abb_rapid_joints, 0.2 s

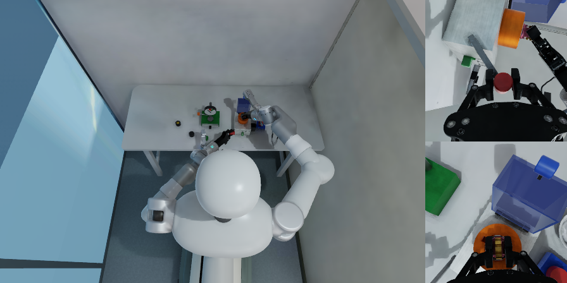R joints 81 32 -85 -69 87 48 -5, 642 -105 130, 54 35 -77, 55 -84 -1, 13. L joints -16 18 38 -95 -124 0 17, 533 -34 94, 75 -63 -19, 26 2 97, 20. Camera -165 26 1303, 46 3 -89, 7 -100 0
T_ROB_R: MoveAbsJ [81.3,31.9,-84.5,-69.2,86.8,48.0,-5.1], vmax, fine, tool0;
T_ROB_R: g_MoveTo 13.5;
T_ROB_L: MoveAbsJ [-16.4,18.4,37.9,-94.8,-123.6,0.2,16.6], vmax, fine, tool0;
T_ROB_L: g_MoveTo 19.7;

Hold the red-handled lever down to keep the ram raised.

T_ROB_R: MoveAbsJ [81.1,31.9,-84.5,-69.3,86.8,47.7,-5.3], vmax, fine, tool0;
T_ROB_R: g_MoveTo 28.1;
T_ROB_L: MoveAbsJ [-16.2,18.5,38.1,-94.9,-123.4,0.1,16.8], vmax, fine, tool0;
T_ROB_L: g_MoveTo 8.6;
